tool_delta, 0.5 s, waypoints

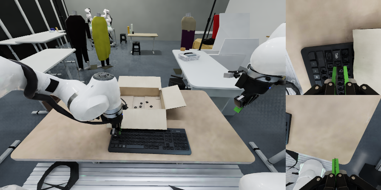R 452 361 366, 0 100 0, 94 0 34, 0. L -123 519 350, 0 100 5, 8 -5 100, 14. Camera 574, 1 61 79, 100 -2 0

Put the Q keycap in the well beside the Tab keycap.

R500500500500500500501 L500496516499501495486
